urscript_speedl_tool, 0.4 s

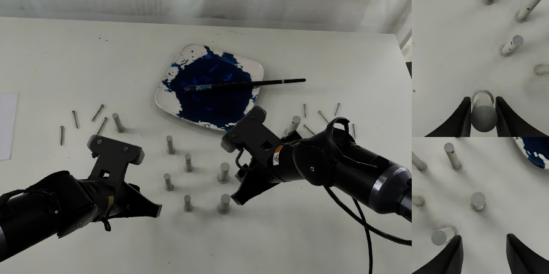R 92 589 261, -30 90 31, 68 -2 73, 38. L -132 608 216, 17 91 38, 95 -5 -31, 19. Camera 716, 1 87 49, 100 -2 0

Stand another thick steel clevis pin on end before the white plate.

speedl(in_tool([-0.009, 0.090, 0.004, -0.13, -0.02, 0.33]), a=5) # right
rq_move(154) # right
speedl(in_tool([-0.023, 0.116, -0.005, -0.09, -0.05, 0.18]), a=5) # left
rq_move(240) # left
